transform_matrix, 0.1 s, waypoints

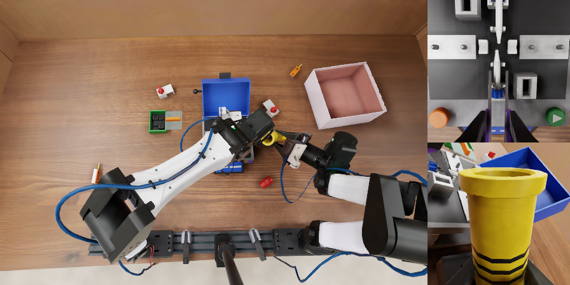R 302 -165 94, 59 77 -24, 72 -37 59, 34. L 270 -20 105, 29 -1 -96, 3 -100 1, 19. Camera 63 31 787, 31 -1 -95, -1 -100 0
right matrix: -0.366 0.718 0.592 0.302 0.522 -0.368 0.769 -0.165 0.770 0.591 -0.240 0.094; gripper: 0.034
left matrix: 0.957 0.027 0.290 0.270 0.030 -1.000 -0.006 -0.020 0.290 0.014 -0.957 0.105; gripper: 0.019

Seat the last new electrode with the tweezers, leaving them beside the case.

right matrix: -0.364 0.719 0.592 0.302 0.517 -0.372 0.771 -0.165 0.775 0.587 -0.236 0.094; gripper: 0.022
left matrix: 0.946 0.026 0.322 0.274 0.043 -0.998 -0.046 -0.025 0.320 0.058 -0.946 0.141; gripper: 0.018
